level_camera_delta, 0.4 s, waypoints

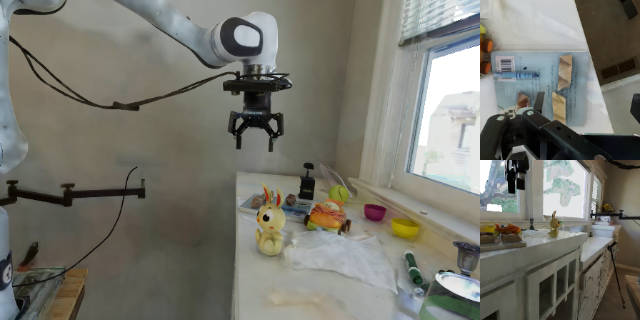R 45 79 750, 3 100 -3, -94 3 34, 88. Camera 248, 1 14 99, 100 -8 0

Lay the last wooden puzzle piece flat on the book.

R501501508503499503500
